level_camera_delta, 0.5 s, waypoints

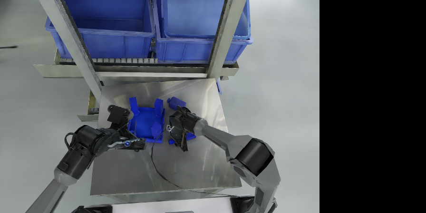R 59 833 302, -1 100 1, -32 -1 95, 30. L -106 644 241, 30 88 36, -91 16 38, 59. Camera 849, -2 87 49, 100 2 0

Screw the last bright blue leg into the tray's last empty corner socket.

R500488500500501500470 L503513505496500503502
